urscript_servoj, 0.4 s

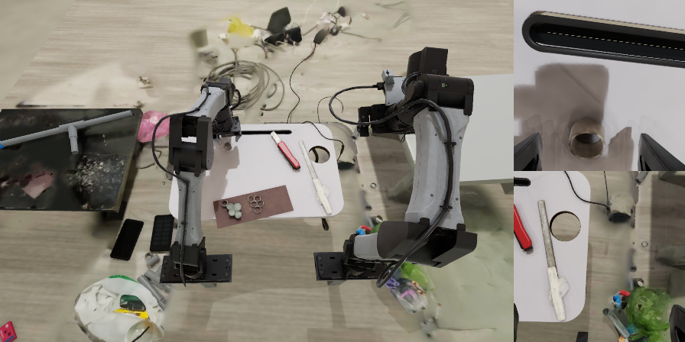R joints -12 77 98 -84 -6 -12, 278 -270 311, 47 0 -88, 2 -100 1, 98. L joints -10 136 114 -67 0 -15, 457 151 33, 2 -1 -100, 10 -100 1, 61. Camera -158 33 848, 50 1 -86, -2 -100 -2
servoj([-0.2076, 1.3487, 1.7169, -1.4601, -0.0998, -0.2094]) # right
rq_move(0) # right
servoj([-0.1669, 2.3687, 1.9959, -1.1772, 0.0051, -0.2637]) # left
rq_move(97) # left

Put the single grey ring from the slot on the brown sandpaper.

servoj([-0.1660, 2.3710, 1.9387, -1.1499, 0.0046, -0.2542]) # left
rq_move(99) # left
